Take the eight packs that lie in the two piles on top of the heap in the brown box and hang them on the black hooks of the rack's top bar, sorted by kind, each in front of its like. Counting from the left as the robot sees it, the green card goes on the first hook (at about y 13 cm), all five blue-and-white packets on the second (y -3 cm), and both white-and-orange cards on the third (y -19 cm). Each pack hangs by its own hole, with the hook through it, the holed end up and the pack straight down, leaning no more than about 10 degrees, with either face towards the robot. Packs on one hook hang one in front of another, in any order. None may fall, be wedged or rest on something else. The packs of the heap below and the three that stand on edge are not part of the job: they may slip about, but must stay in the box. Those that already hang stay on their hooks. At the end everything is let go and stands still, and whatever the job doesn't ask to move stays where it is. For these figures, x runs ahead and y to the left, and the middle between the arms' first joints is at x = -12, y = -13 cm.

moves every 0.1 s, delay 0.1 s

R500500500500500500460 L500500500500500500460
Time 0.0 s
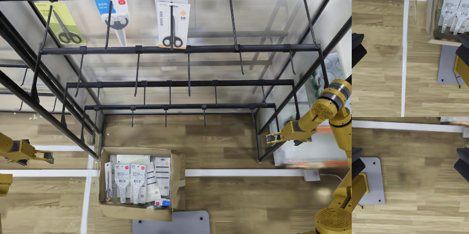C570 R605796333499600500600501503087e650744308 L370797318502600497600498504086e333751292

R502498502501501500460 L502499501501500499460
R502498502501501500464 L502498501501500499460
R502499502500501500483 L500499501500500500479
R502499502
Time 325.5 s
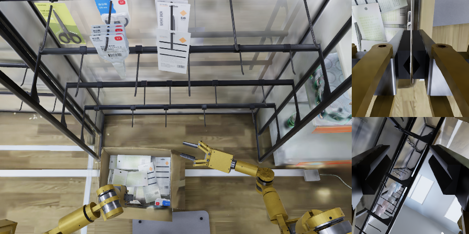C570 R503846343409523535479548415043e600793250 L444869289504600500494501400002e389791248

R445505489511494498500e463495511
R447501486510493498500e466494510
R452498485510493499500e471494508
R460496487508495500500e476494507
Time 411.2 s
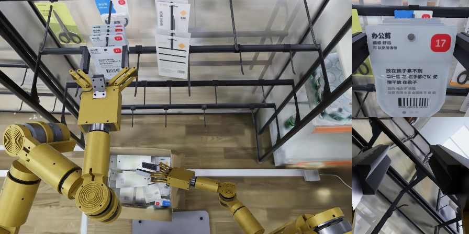C570 R462828319406520528467429438043e587790237 L460665365497517598600500503083e412674307

L498499503
L500501503
L500501502e495491497
L499501502e493489496
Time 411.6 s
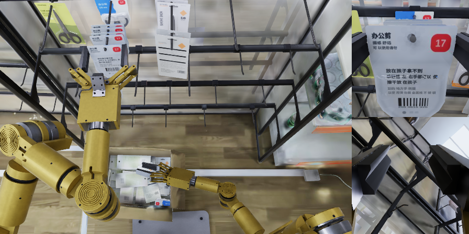C570 R462828319406520528467429438043e587790237 L460666366497518598600499503083e410672306

L497498502
L499499502
L500501502
L500501502
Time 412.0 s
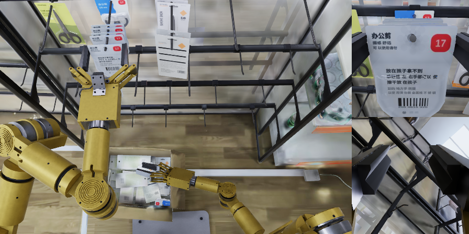C570 R462828319406520528467429438043e587790237 L460666367497517598600500503083e408669306

L500501503e495492497
L499501503e494490496
L497498502
L499500502
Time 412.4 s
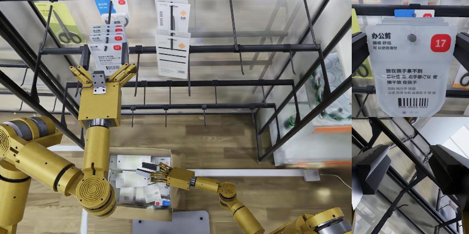C570 R462828319406520528467429438043e587790237 L460666368497517598600500503083e407668306

hold
hold
hold
hold
L500500500499500500514
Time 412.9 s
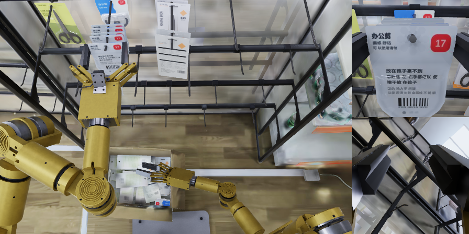C570 R462828319406520528467429438043e587790237 L460666368497517598600500503083e406668306

L500500500499500500509
L500500500500500500507
hold
hold
